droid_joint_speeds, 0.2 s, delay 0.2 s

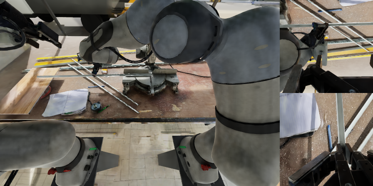R joints 37 43 14 -88 23 150 118, 491 328 125, -1 52 -86, 100 0 -2, 12. L joints 4 -63 7 -159 2 126 8, 352 365 410, 50 1 -87, -1 100 1, 88. Camera -40 -2 611, 59 -2 -81, -2 -100 1

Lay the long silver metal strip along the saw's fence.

[-0.01, 0.00, 0.02, 0.00, -0.02, 0.01, 0.01, 1.00, 0.00, 0.00, 0.00, 0.00, 0.00, 0.00, 0.00, 0.00]
